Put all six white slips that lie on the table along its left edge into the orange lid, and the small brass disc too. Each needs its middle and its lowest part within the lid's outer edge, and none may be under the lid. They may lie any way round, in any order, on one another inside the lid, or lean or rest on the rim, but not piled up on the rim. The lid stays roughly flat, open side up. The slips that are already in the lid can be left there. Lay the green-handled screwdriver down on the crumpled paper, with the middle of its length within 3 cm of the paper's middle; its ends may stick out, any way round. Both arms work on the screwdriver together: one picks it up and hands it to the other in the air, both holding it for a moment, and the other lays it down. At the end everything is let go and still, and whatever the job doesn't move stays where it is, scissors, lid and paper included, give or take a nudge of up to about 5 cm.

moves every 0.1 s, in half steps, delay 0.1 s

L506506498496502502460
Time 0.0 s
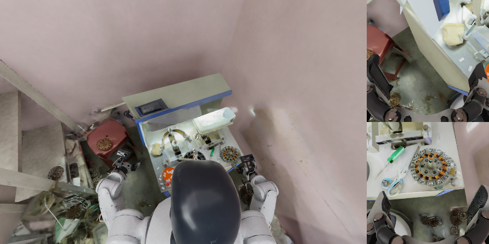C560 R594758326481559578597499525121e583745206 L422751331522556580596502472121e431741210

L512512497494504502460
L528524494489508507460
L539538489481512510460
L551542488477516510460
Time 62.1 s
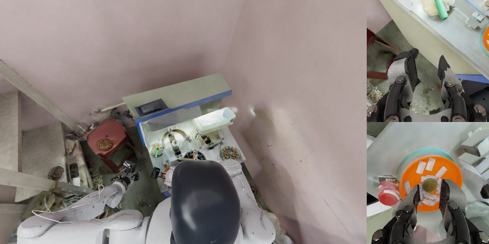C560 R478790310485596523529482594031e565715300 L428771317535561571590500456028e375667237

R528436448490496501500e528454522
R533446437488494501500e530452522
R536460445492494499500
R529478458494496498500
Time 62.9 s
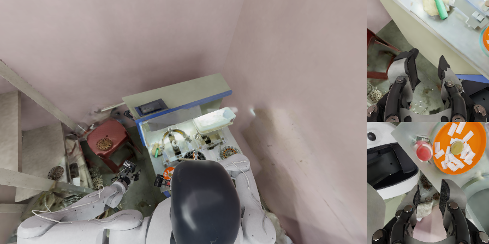C560 R486777294484598512526492596031e572706304 L428771317535561571590500456028e375667237

hold
hold
hold
hold
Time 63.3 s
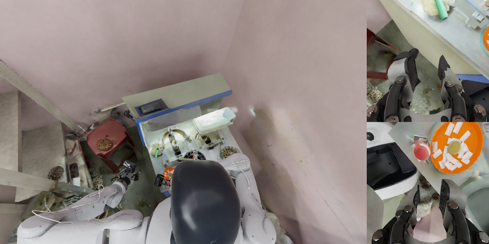C560 R486777295485598513525492596031e572705304 L428771317535561571590500456028e375667237

hold
hold
hold
hold
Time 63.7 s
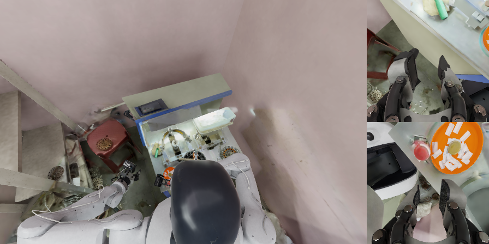C560 R486777295485598513525492596031e572705304 L428771317535561571590500456028e375667237

hold
hold
hold
hold
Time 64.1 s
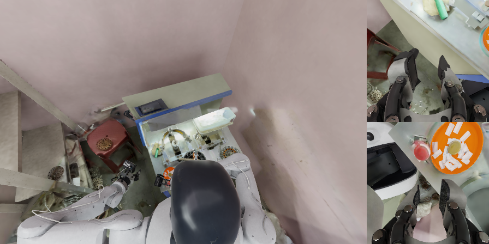C560 R486777295485598513525492596031e572705304 L428771317535561571590500456028e375667237

done
